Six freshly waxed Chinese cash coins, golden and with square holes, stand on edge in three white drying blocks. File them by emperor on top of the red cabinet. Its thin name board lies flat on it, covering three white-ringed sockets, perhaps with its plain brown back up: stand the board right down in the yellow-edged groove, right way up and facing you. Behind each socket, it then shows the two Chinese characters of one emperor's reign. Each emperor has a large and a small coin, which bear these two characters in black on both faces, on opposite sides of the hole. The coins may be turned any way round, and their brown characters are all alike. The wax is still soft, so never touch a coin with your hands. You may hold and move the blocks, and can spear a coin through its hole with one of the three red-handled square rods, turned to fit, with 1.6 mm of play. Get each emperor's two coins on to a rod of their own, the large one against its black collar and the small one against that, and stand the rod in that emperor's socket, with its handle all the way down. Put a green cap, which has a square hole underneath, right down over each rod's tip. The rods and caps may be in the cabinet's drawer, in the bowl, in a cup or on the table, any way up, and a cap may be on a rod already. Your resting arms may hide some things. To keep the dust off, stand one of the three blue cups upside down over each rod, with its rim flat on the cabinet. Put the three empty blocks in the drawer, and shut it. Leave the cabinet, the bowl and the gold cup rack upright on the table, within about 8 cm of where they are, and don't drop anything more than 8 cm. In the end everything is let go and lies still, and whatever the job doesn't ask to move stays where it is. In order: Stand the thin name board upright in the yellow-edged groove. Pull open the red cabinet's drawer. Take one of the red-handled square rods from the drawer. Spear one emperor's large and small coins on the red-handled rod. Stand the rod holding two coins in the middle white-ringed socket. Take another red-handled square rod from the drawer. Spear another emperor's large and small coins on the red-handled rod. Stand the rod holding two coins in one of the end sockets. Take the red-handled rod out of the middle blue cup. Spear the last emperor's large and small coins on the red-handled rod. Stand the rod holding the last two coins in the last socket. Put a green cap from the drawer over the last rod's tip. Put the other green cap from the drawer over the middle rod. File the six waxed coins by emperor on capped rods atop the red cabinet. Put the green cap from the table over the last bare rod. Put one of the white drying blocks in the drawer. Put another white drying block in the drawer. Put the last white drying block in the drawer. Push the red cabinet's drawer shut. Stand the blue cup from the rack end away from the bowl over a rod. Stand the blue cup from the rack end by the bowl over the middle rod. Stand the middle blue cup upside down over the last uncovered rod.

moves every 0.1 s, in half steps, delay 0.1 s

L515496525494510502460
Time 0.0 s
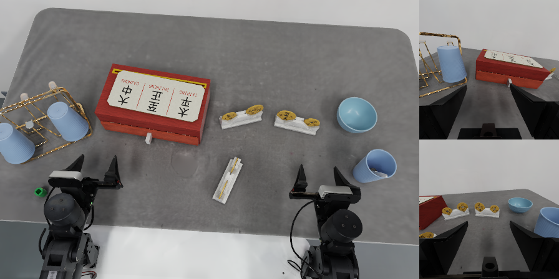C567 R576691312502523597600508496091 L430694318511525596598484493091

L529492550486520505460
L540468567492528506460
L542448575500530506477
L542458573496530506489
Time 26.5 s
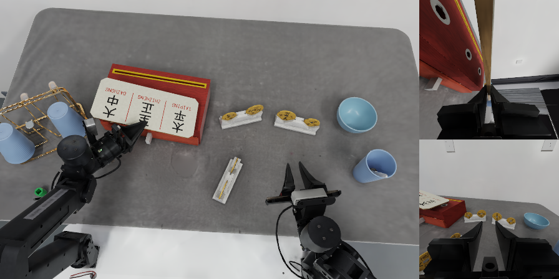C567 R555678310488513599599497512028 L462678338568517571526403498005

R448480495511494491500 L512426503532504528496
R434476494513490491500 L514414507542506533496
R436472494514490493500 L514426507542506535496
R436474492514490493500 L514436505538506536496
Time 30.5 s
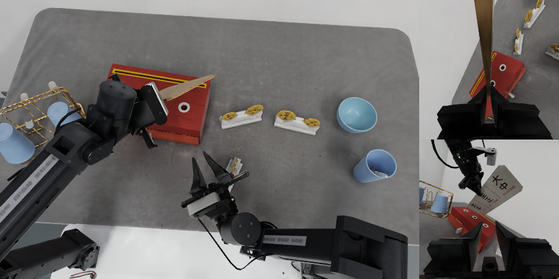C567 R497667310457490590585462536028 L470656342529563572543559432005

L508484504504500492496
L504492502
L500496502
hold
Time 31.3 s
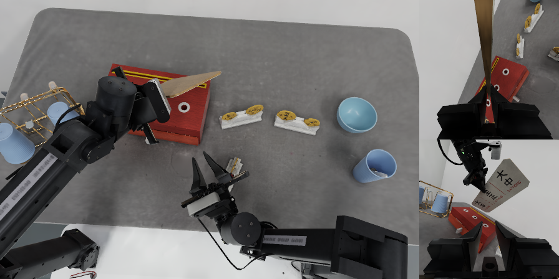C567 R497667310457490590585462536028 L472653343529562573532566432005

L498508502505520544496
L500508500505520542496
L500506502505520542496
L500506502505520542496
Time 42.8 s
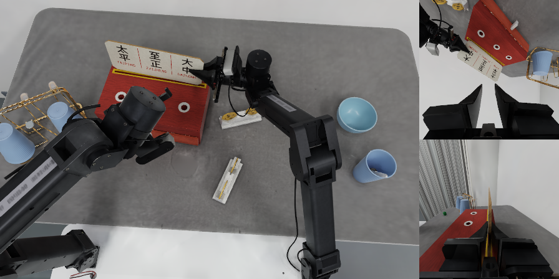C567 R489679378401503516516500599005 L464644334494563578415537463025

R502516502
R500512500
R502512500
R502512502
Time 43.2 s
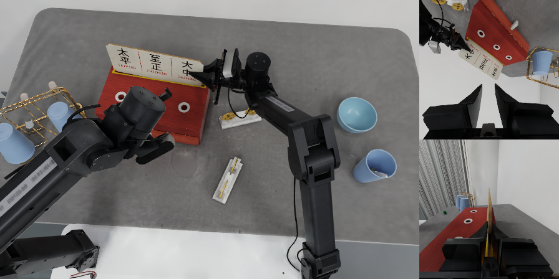C567 R489681378401503516516501599005 L464644334494563578415537463025

R502512502
R502512500
R502512500
R502512502
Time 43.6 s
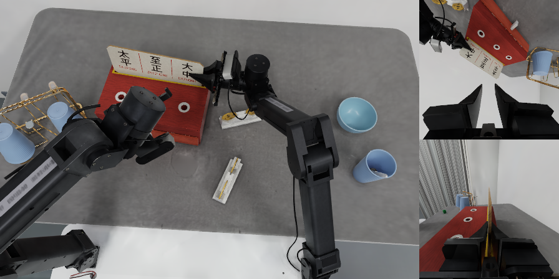C567 R489683378401503516516500599005 L464644334494563578415537463025

R502508502
hold
R502504502
R502504502
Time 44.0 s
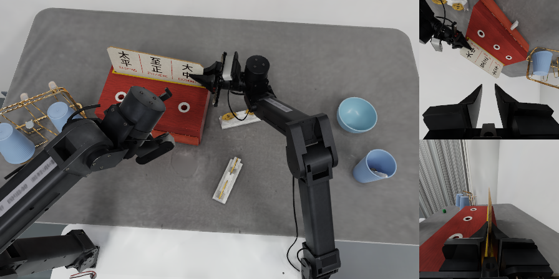C567 R489684378401502516516500599005 L464644334494563578415537463025

hold
hold
hold
R502502500500500500530 L498514498499488488510
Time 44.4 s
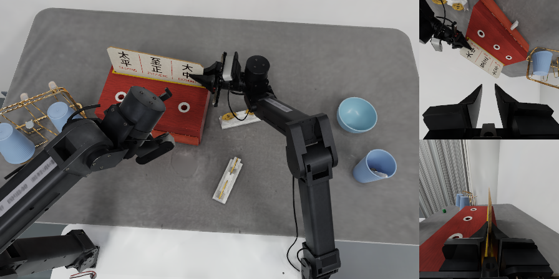C567 R489684378401502516516500599005 L464644334494563578415537463025

R500502500500500500530 L496528498497476476510
R500502500500500500521 L494538498496470470506
L494536498498468466500
R498470498500504500500 L494532498498470468500
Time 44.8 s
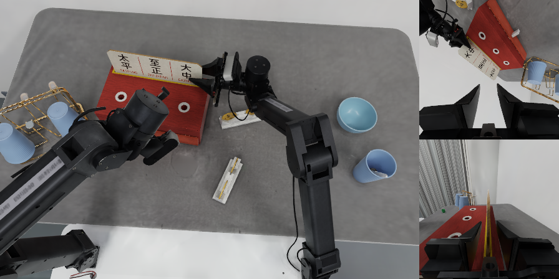C567 R489684378401502517517499599033 L464650334492565575428548450035

R498440498500508500500 L494530498498470468500
R498434498500506502500 L496524498497478476500
R500430496500510502500 L496526498498476474500
R502434496498514500500 L496530498498472470500
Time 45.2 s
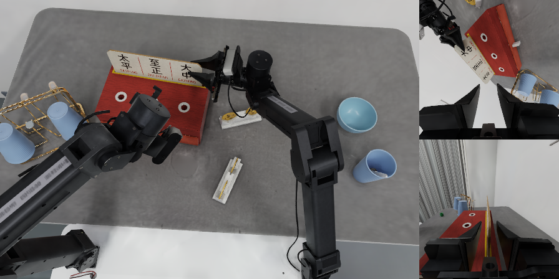C567 R489673378403502522522499597033 L463656334491568573447559438035

R500448496498510500500 L496522498499480478500
R507462488500522500500 L496522498499478476500
R515476481496534500500 L496528500500474472500
R517462479500542502500 L496536498498468468500
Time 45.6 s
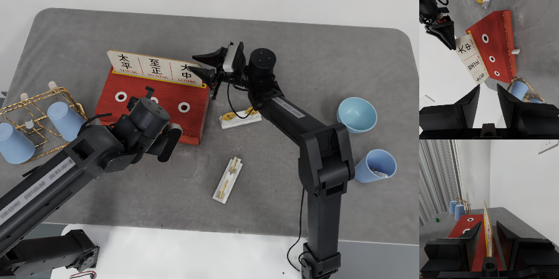C567 R491667375408504538538500592033 L462661333490570571466564431035

R519450479504544504500 L496536498498468466500
R515468489502528502500 L496534498498468464500
R506482498502510502500 L496534498498468464500
R504494502 L496534498498466464500
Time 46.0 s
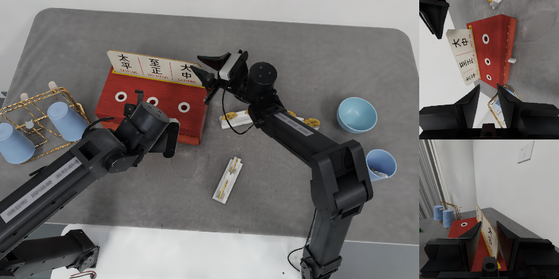C567 R493662373415502552552499586033 L461667333491573568490567427035

R502494500 L496536498496466464500
R500494500 L496536500498466464500
R500494500 L496534500498468464500
R500496500 L498534498498468464500
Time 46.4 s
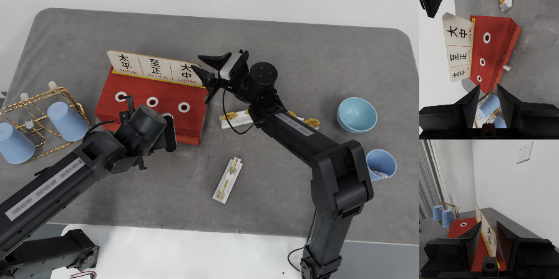C567 R493662373415502552552499585033 L460674332493576565518565426035

R500496500 L498534498498468464500
R500496500 L498534500498466466500
L496532500498466466500
L496534500498466464500
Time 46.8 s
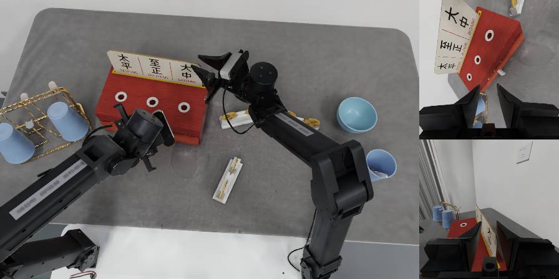C567 R493662373415502552552499585033 L459682332496579562548556432035

L496534498498466464500
L498532500500468464500
L498532500500468466500
L498532502498466466500
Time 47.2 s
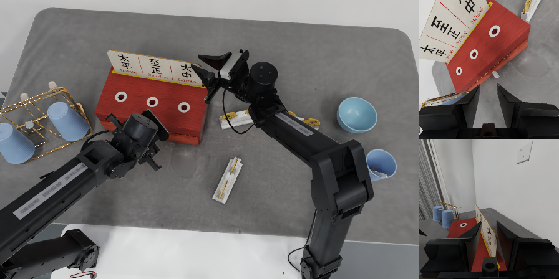C567 R493662373415502552552499585033 L458689331500580560571543443035

L498532502498466464500
L498532500500466464500
L498532500500468466500
L498530502500468466500
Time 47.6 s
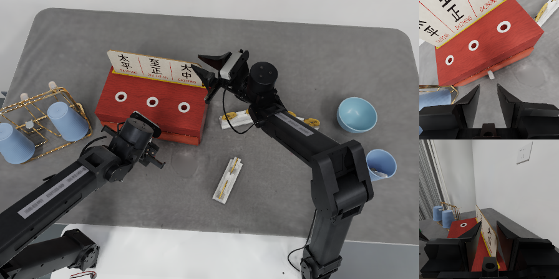C567 R493662373415502552552499586033 L457695330504581559588526459035

L498532502498466466500
L498532502498466466500
L496532502500468466500
L499538512500474474500
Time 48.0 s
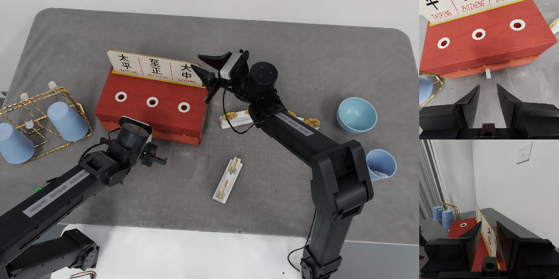C567 R493662373415502552552499586033 L456702330508581558597507477035

L503542524501482480500
L503526520503490488500
L503520520502494494500
L505522524
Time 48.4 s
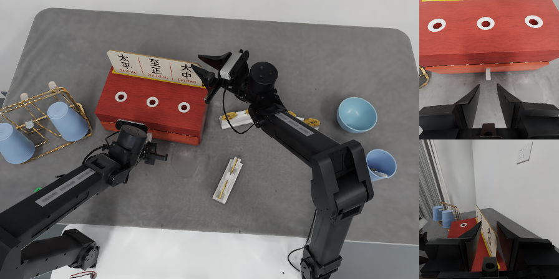C567 R493662373415502552552499586033 L457708334510580559598501483035

L501526522
L501518520
L501512514
L499512510
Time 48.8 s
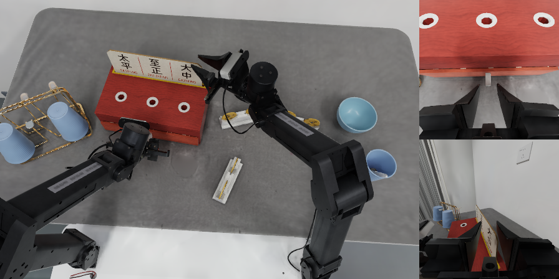C567 R493662373415502552552499586033 L457712337510580559599500484035

L499512510
L499512512
L499514510
L499512510
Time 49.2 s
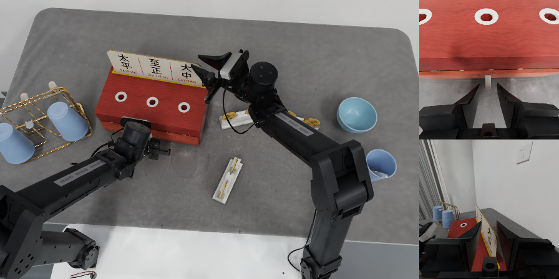C567 R493662373415502552552499586033 L458714339510580559599500484035

L500508508
L498504504502500500465
L498500504502500500464
L498502502500500502479
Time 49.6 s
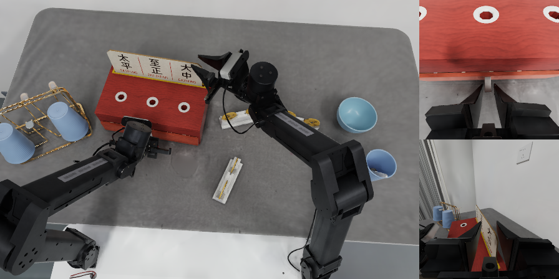C567 R493662373415502552552499586033 L458715339510580560599500484012

L498502500500500500488
L500502500500500500488
L500502500500500500488
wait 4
L497502486
L494502472
L489502447
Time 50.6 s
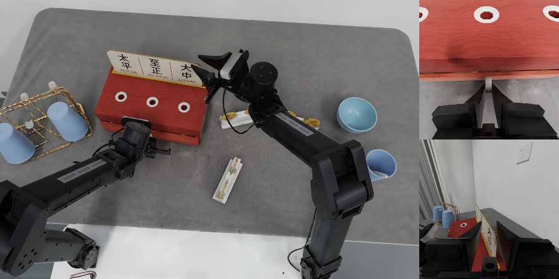C567 R493662373415502552552499586033 L457715338510579560599500483012

L486502433
L484502427
L486502427
L486502427
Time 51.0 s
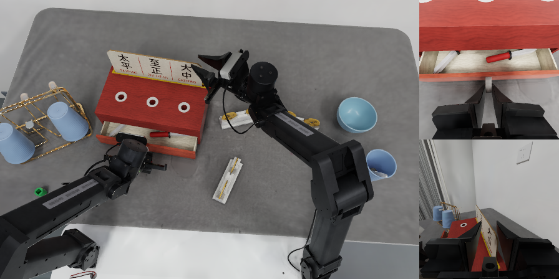C567 R493662373415502552552499586033 L455715325510579560599500483012

L486502427
L486502431
L488502441
L491502453
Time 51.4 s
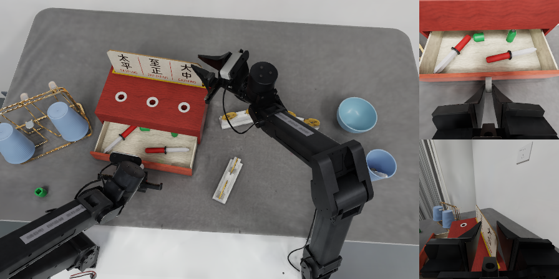C567 R493662373415502552552499586033 L453715311510579560599500483012

L494500472
L493500476
L493502476
L493500476
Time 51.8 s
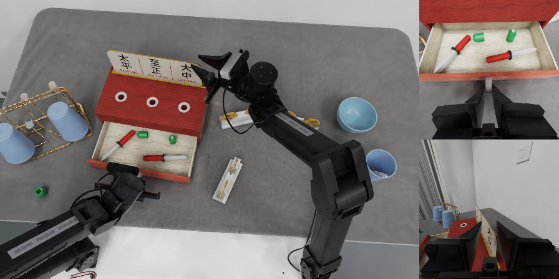C567 R493662373415502552552499586033 L452715308510579560599501483012

L495500478
L495500480
L495500482
L495500482
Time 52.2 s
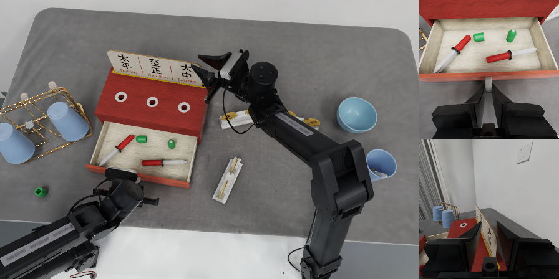C567 R493662373415502552552499586033 L452715304510579560599501483012

L495500484
L497500490
L496500496
L496500498
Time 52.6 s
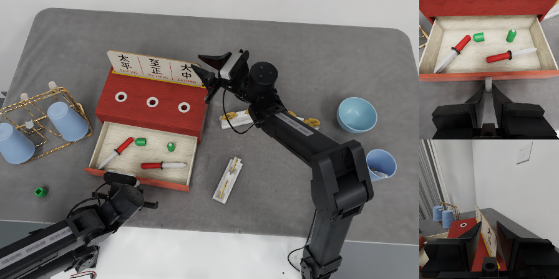C567 R493662373415502552552499586033 L452715303510579560599501483012

L496500498
L498500496
L498500498
hold
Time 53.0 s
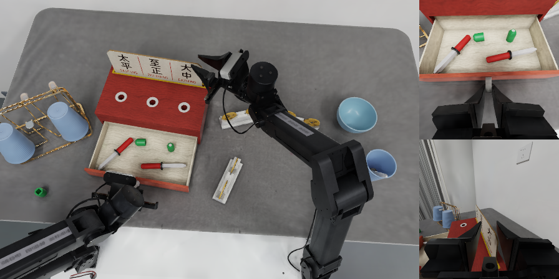C567 R493662373415502552552499586033 L451715302510579560599500483012

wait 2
L498500500498500500522
L498500500498500500522
L500500500500500500517
L502496502
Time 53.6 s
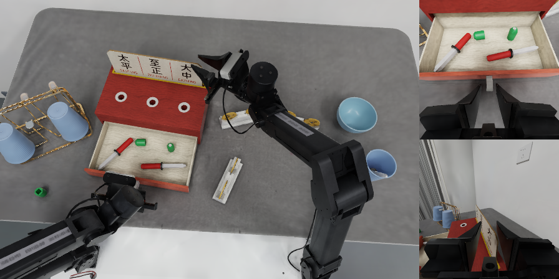C567 R493662373415502552552499586033 L451715302509580559599501483032

L502496504
L502498504
hold
hold
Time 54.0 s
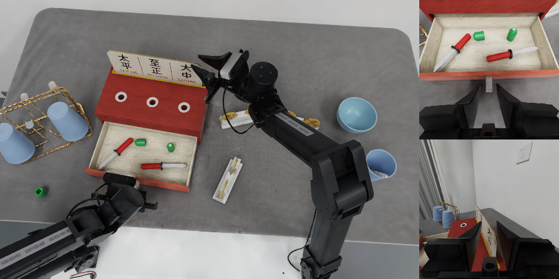C567 R493662373415502552552499586033 L451715302510580560599500484033

hold
L497478486
L494458470
L481446487492506506500
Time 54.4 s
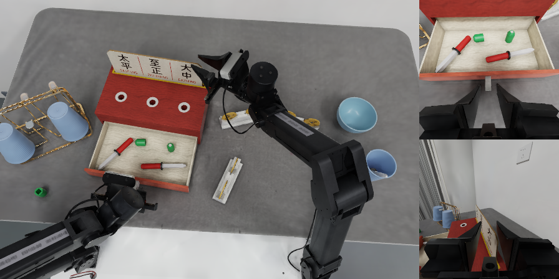C567 R493662373415502552552499586033 L451709300511579560598499483033

L467446512485514509500
L470450536481526511500
L473456546477536513500
L477470551477540513500
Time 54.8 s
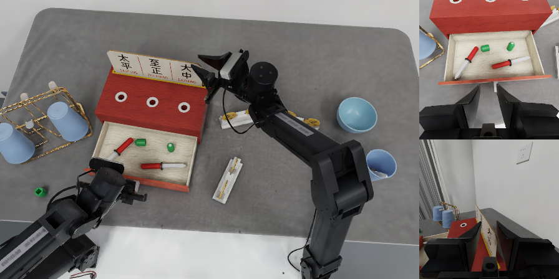C567 R493662373415502552552499586033 L444699309511586550596503473033

L481482549477542509500
L481492547479540509500
L483496549480538507500
L483506547480536507500
